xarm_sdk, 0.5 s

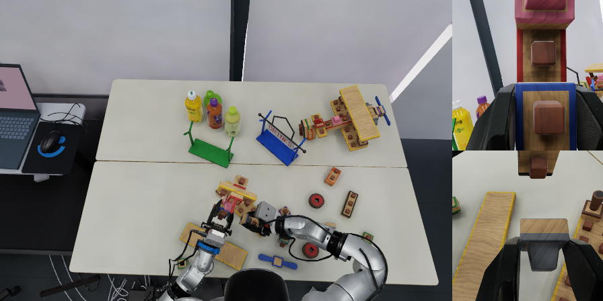R 257 3 134, 23 86 -47, 94 -31 -11, 31. L 275 64 230, 86 -36 36, -29 -93 -23, 31. Camera 41 49 1048, 44 2 -90, 2 -100 -2
right.set_servo_cartesian([256.7, 3.2, 133.9, -166.9, -61.4, 60.4])
right.set_gripper_position(319)
left.set_servo_cartesian([275.5, 64.3, 230.2, -32.2, -64.6, -167.9])
left.set_gripper_position(326)

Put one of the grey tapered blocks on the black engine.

right.set_servo_cartesian([257.7, 25.1, 148.8, -166.9, -62.8, 60.8])
right.set_gripper_position(174)
left.set_servo_cartesian([263.8, 59.2, 228.8, -35.1, -62.2, -167.2])
left.set_gripper_position(174)
